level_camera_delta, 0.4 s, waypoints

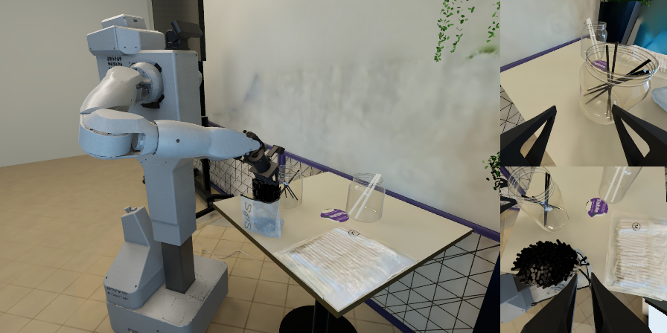R 87 443 1041, 45 81 38, 65 -1 -76, 21. L 113 541 1413, 86 39 -32, -35 0 -94, 89. Camera 675, 0 34 94, 100 0 0

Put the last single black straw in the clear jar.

R493506471500506500501
